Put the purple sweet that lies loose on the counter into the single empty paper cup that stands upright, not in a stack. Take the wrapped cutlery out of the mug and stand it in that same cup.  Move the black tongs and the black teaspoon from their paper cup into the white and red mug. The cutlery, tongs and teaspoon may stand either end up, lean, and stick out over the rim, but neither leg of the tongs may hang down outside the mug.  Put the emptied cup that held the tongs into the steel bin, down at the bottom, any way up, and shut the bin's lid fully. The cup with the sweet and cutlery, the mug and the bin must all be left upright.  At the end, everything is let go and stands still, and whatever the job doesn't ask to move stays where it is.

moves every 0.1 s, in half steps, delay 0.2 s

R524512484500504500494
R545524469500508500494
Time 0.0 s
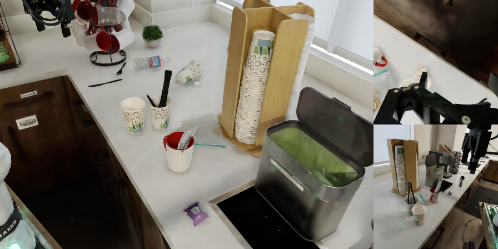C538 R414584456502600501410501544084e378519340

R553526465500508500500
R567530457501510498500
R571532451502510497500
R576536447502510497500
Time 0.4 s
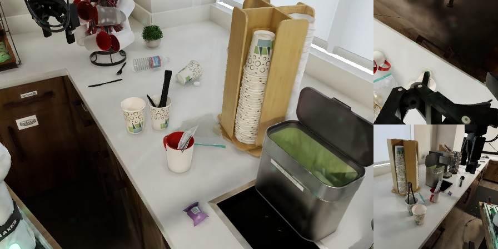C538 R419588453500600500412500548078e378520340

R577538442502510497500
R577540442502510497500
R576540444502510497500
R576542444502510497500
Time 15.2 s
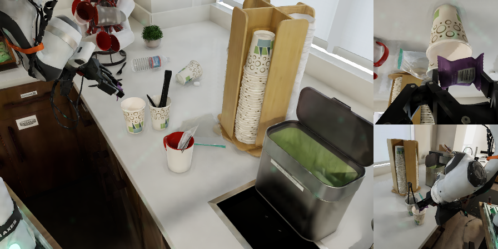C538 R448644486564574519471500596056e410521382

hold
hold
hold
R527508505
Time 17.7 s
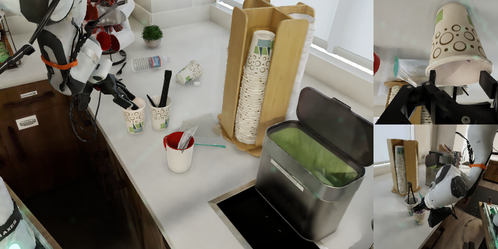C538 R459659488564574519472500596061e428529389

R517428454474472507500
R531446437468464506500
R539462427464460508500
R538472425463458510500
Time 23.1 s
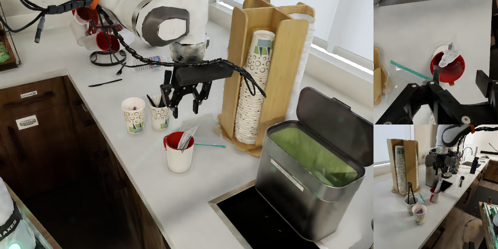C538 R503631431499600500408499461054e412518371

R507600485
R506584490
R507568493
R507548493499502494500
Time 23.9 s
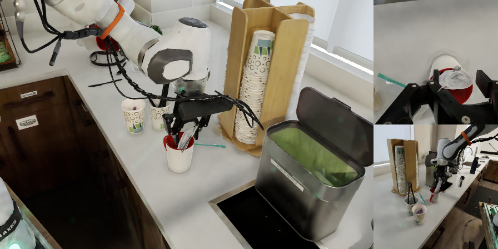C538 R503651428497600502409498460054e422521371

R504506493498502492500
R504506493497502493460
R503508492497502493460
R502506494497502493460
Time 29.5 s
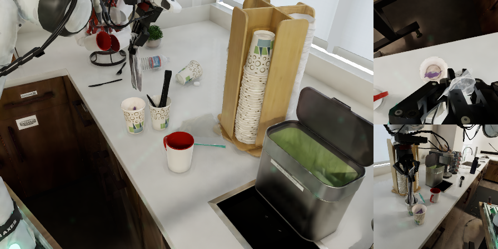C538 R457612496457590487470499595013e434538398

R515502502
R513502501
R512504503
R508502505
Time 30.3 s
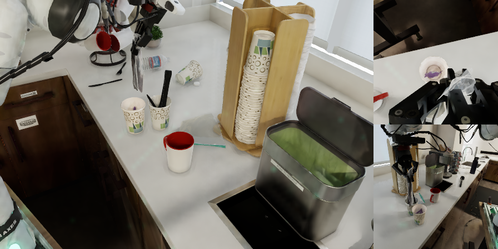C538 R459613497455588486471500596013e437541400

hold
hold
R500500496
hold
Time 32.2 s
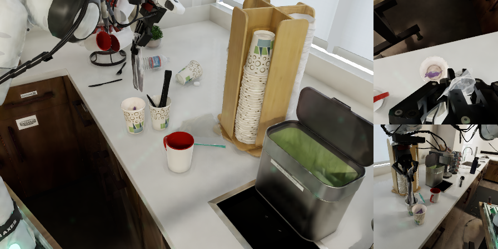C538 R459613497455588486471501596013e437541400

hold
R481504481503500495490
R463508458504500490490
R452508446505498489490
R445522437505498489490
R445540434506498487490
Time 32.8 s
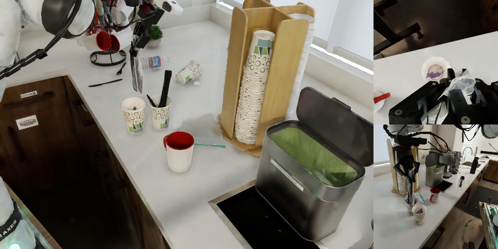C538 R458614495457589486472501596013e435539398

R454544445505500492490
R468554461505500496490
R481560478
R490566494
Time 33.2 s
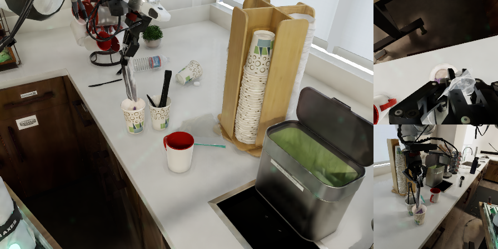C538 R451619486463592486471503596013e426529390

R493570503505500503490
R495570508505498503490
R496570514505498503490
R499566516505498503490
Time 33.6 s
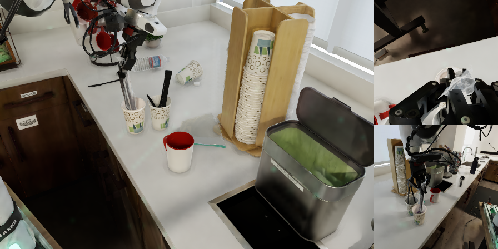C538 R449629483465593487472503596013e425528389

R502560515
R505552515
R504544517
R504534517
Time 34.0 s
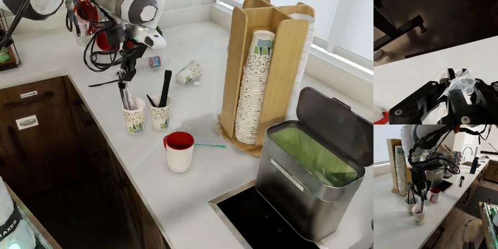C538 R448638482463592488473502596013e427529390

R503528518
R503518518503496499537
R503512518503496499537
R503508518503496499536
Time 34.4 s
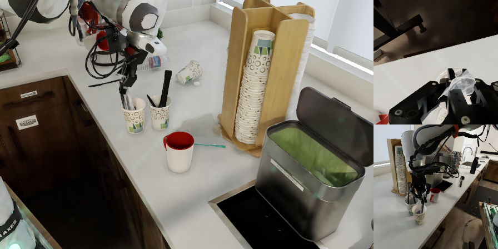C538 R448643482463592488473502596013e429530391

R503506518503496499526
R503506518503496499517
R502506515503496499508
R503504514
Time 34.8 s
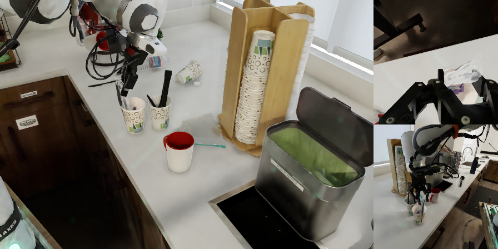C538 R449643483464592488472502596045e429531391

R502502511
R505500508
R504498505
hold
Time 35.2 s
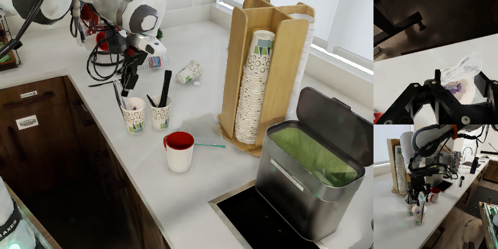C538 R448644484464593488471501596049e429531392

hold
R498498496
R498472496
R498446496
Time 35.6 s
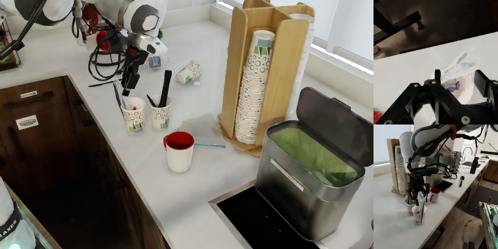C538 R449644485464593489471500596049e430531392

R496410495
R494380494
R508372498497512493486
R523376505497524486486
R537414509496538481490
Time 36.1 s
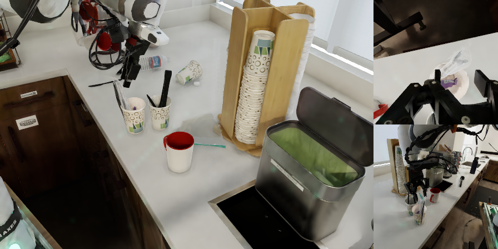C538 R451634486465593488470501595048e428530391

R546450510494544475500
R554482508494548472500
R560498514495548471500
R561502520498550470500
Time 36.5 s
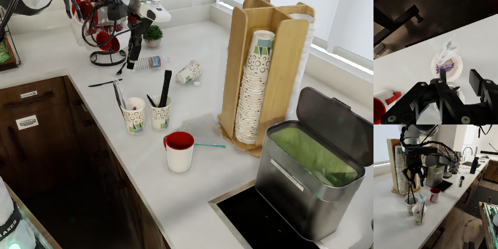C538 R457621488473596492485504599036e424527389

R555500521501548472500
R541498517501538479500
R534498514502532482500
R530498512502528485500
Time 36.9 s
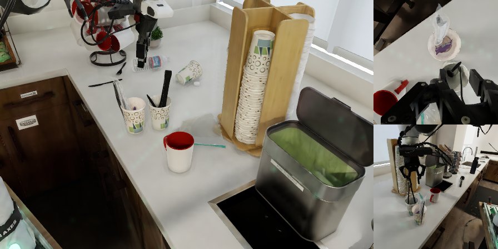C538 R466621490485599495506506600036e423527389

R529500511502526485500
R524500511503524488500
R521500508502522489500
R518500509504520490500
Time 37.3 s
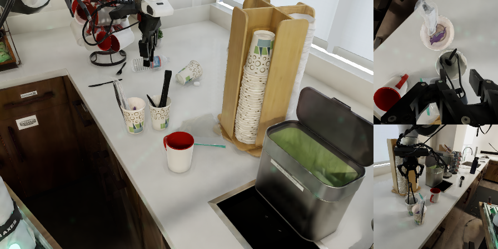C538 R472621492493600497521504598036e423527389

R518502509504520490500
R516502508503518492500
R512502507502516494500
R506502506502512497500
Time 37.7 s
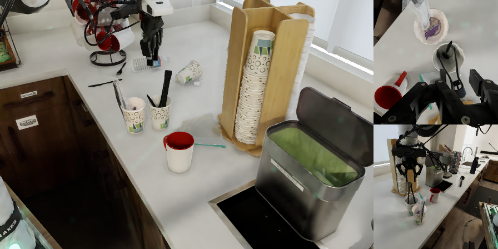C538 R475620493498600498528502596036e423527390

R501502506502508497500
R501504506501506498500
R500504504
R500504504
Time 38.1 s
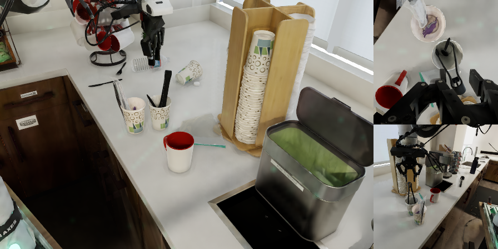C538 R476620494499600499532501595036e423527390

R501502503
hold
hold
hold
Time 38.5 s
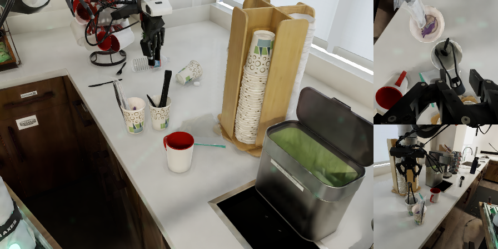C538 R476621494500600499534501594036e423527390

hold
R474516507500502500490
R449530517500502500490
R442534518500502500493
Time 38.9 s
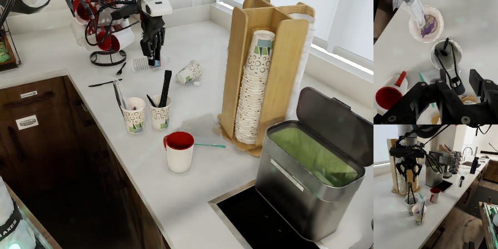C538 R476621494500600499534501594034e423527390

R449556513
R466574505
R479582499
R491592492
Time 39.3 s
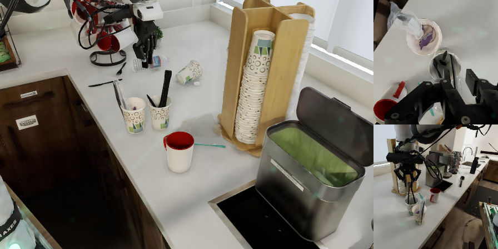C538 R469626498500600499535501594026e422528392

R498594492
R504590490
R506590490
R505588492
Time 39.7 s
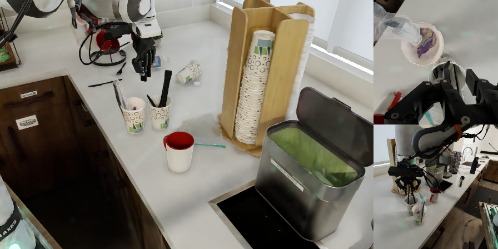C538 R468640498500600499535501594026e425531394

R503570492
R499552494
R499532494
R499520494
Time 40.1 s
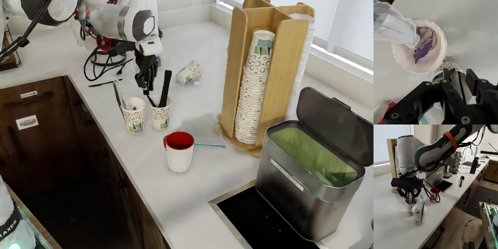C538 R469653497499600499535501594026e429534397

R499512494
R497508493
R497506493
R497502493
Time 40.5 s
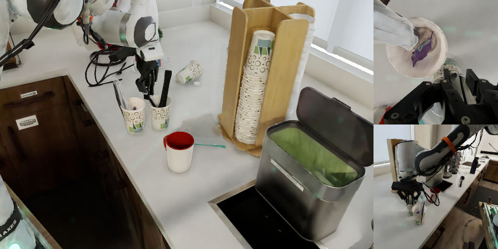C538 R469657497499600499535501594026e431536399

R497502493
R497500493
R497500493501500498474
R497500493501500498474
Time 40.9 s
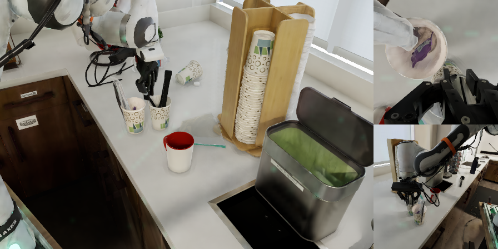C538 R469657498499600499535501594026e431536399

R498498492500500500477
R500496493498500499487
R500494493498500499494
R500494493498500499494
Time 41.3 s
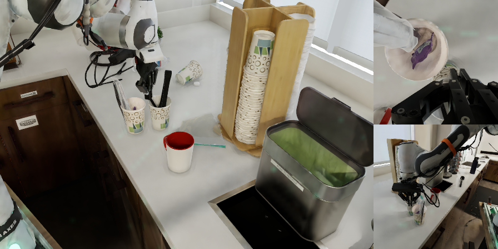C538 R469658497500600500535500594006e431536399

R500494496500500500494
R499494497
R499496497
hold
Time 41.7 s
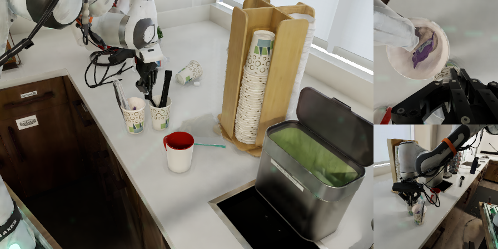C538 R469658497500600500535500594006e430536399

hold
R491482504
R484462506
R472426511
R461396513
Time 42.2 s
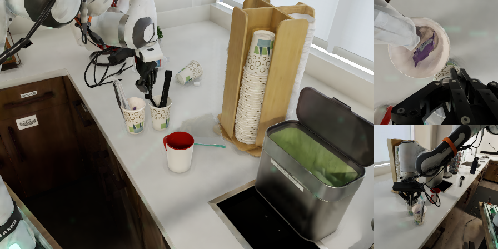C538 R469656497501600500535500594006e429535398

R454376516
R454366516
R452370512
R448378507
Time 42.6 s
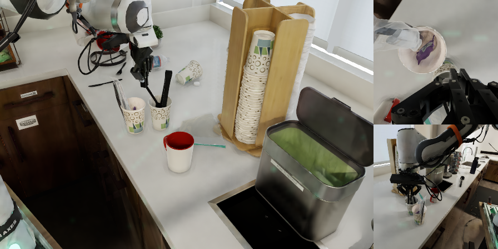C538 R465643498502600500535500594006e424530395

R436414488498496506494
R426448472499492509494
R420476459498488511494
R449494435498484511494
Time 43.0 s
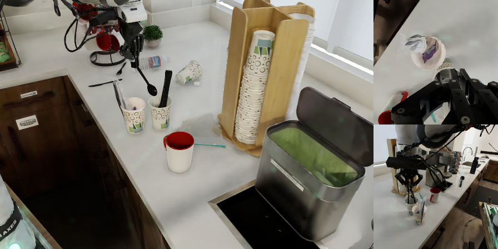C538 R458625498502600500535499594006e417525389

R480500416500480512494
R505500413501480510494
R533498417502482508494
R551498426502484508494
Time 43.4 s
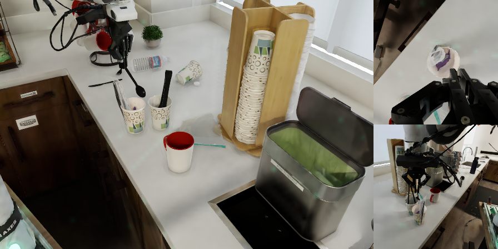C538 R450624490498600498529502596006e410521384

R559498433505484508494
R561500437504484509494
R563500438504484509494
R561500441504484509494
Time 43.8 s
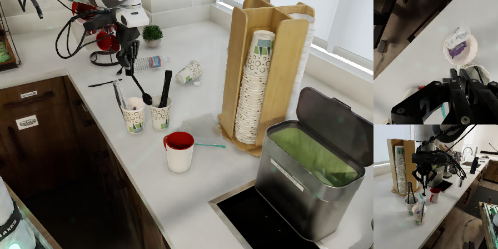C538 R459624477496600498523503597006e407519379

R559498440504482509494
R557498439502482511494
R557496439502482511494
R559496440504484512494
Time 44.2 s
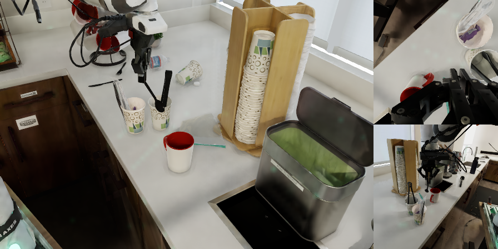C538 R468624469494600498518503598006e407519376

R559498440505484510494
R561498441505484510494
R561498441504482509494
R559496445504482509494
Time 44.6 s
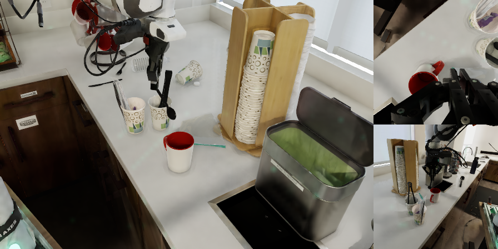C538 R480624457491600498511503599006e409518374

R556496453505484510494
R544496468504486509494
R540496478504488509494
R534496488504488509494
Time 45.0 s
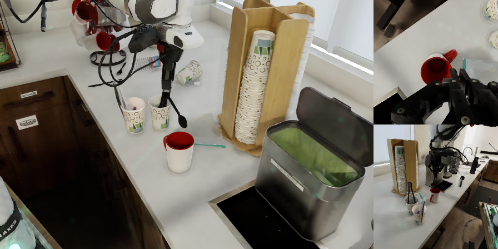C538 R489624446489599498505503600006e410518373

R533498493504490509494
R532500494504490509494
R530502498504490509494
R526502500504492509494
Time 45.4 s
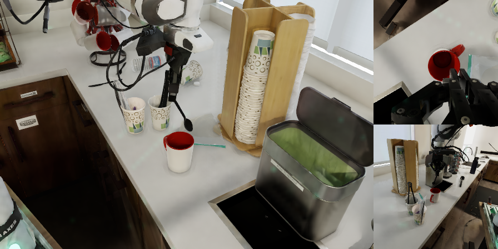C538 R493624442488599498502502600006e411519372

R525502502504492509494
R524502503505492508494
R525502502505492508494
R521502504503492507494
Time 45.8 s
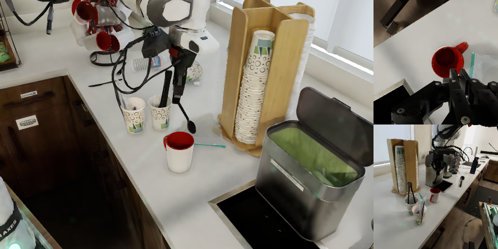C538 R496624439487599498500502600006e413519372

R518502509503494507494
R513502513503494507494
R512502515503494507494
R510502514503494507494
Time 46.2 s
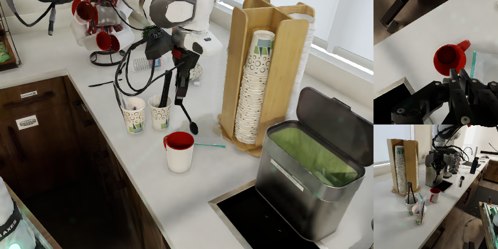C538 R497624437487599498499502600006e414519372

R511502512503494507494
R511502512503496507494
R508502510
R504502509
R498500506
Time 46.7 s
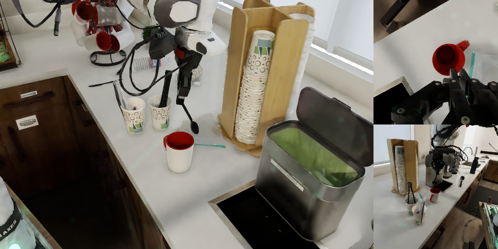C538 R499624438485599499497501600006e416520373

R496498502
R496496500
R497496498
R498498496
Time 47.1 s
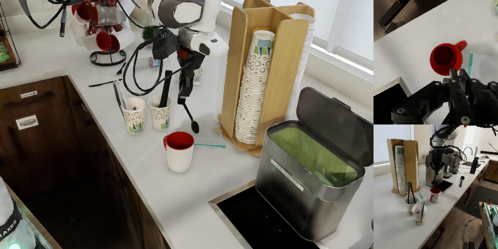C538 R499624440483599499496500600006e418520373

R498498496
R498498496
R498498496
R498498496
R495498497
R495498497
R495500497
R497502498
R497504498
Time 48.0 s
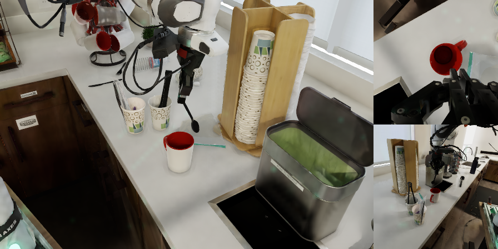C538 R499624439483599499496500600006e417520373

R498504499
hold
hold
hold
